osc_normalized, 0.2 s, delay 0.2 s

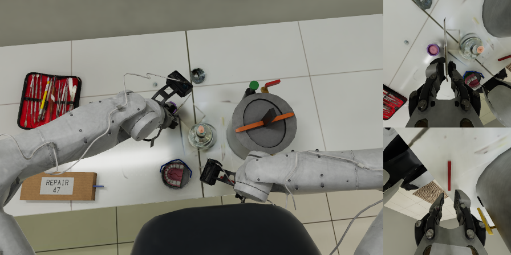R 245 -152 51, 1 0 -100, 88 -48 1, 24. L 462 36 115, 25 -32 -91, -76 -65 2, 5. Camera 188 6 993, 26 -3 -97, -10 -100 0

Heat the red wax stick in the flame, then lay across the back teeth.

[0.000, 0.000, 0.000, 0.000, 0.000, 0.000, 0.59, 0.042, 0.009, -0.042, 0.069, 0.053, -0.003, 1.00]
